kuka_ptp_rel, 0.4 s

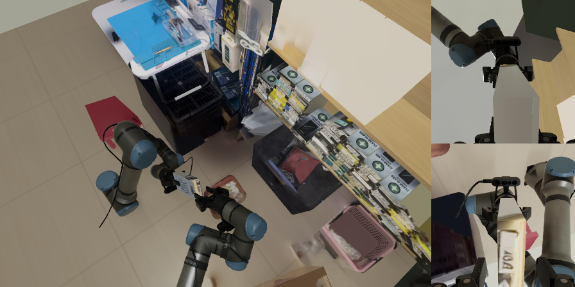R joints -53 -81 -100 -59 138 151, 355 -29 475, -21 78 -59, -94 0 33, 57. L joints -84 -121 -131 150 46 80, 315 97 364, 24 -69 68, 94 -1 -33, 31. Camera 249 -277 1462, 26 36 -90, 82 -57 0

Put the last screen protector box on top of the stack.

R: PTP_REL {A1 2.79, A2 -0.98, A3 0.55, A4 -0.75, A5 -2.73, A6 0.93}
R: GRIP(57.1)
L: GRIP(0.0)
